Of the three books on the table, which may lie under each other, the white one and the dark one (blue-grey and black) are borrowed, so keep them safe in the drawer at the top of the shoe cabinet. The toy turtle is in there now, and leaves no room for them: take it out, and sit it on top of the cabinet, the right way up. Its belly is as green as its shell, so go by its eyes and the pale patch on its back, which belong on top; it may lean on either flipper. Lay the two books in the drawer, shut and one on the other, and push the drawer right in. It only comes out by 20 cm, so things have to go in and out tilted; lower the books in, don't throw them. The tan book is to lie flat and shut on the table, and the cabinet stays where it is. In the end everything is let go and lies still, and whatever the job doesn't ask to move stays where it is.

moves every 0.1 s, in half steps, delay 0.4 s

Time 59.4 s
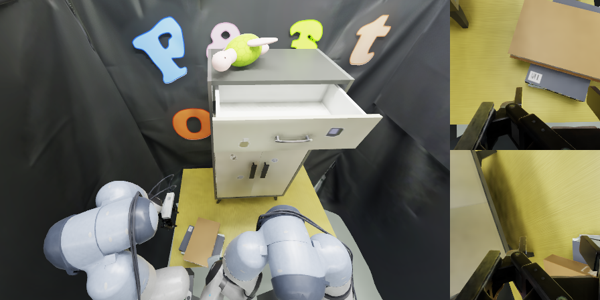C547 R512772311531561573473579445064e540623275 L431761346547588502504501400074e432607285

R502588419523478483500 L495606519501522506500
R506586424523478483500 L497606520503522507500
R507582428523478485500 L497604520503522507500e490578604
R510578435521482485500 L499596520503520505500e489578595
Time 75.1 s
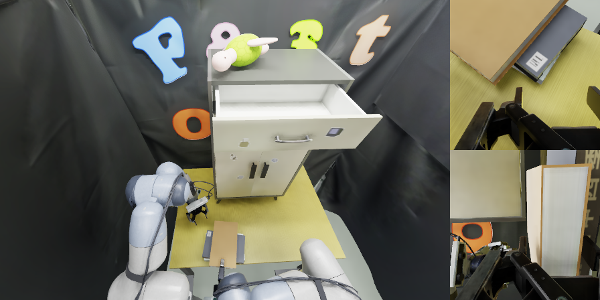C547 R499806304508504600500600496064e514686245 L464793355533579448416499445074e442639327

R504496501500502500460
R502496500500502500460
R502496500500502500460
R502496500500502500460
R504498501500502500461
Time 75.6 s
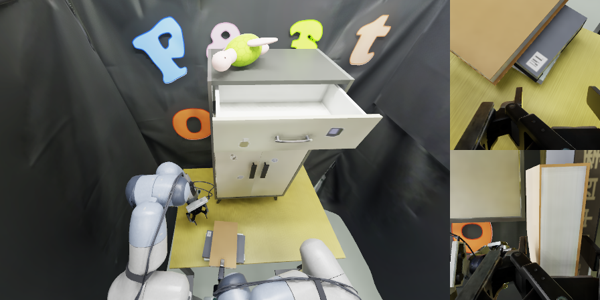C547 R499806304508504600500600496064e514686245 L464793355533579448416499445074e442639327

R504498501500502500461
R504488501500502500461
R504480501
R506468501
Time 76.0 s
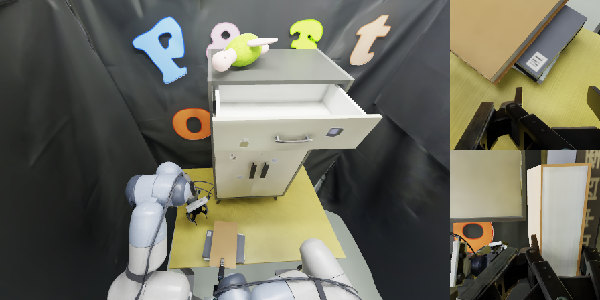C547 R499805304508503600500600497039e514686245 L464793355533579448416499445074e442639327

R510458504
R517444507
R523428510
R523430510
R517434509
R513444506
R509452505
